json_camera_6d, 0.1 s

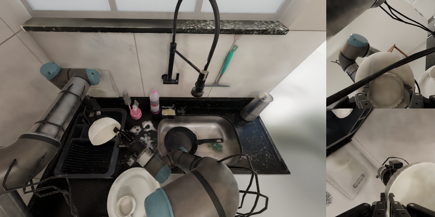R -227 105 600, -75 -63 18, -34 14 -93, 7. L -297 68 564, 70 64 -31, -50 75 43, 59. Camera 866, 1 -57 -82
{"right": {"position": [-0.227, 0.105, 0.600], "rotation": [-0.563, 0.763, 0.319, -0.340, 0.138, -0.930], "gripper": 0.007}, "left": {"position": [-0.297, 0.068, 0.564], "rotation": [-0.506, 0.146, -0.850, -0.501, 0.753, 0.428], "gripper": 0.059}}

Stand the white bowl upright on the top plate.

{"right": {"position": [-0.227, 0.105, 0.600], "rotation": [-0.564, 0.762, 0.319, -0.340, 0.138, -0.930], "gripper": 0.000}, "left": {"position": [-0.298, 0.068, 0.564], "rotation": [-0.506, 0.148, -0.850, -0.500, 0.752, 0.429], "gripper": 0.086}}
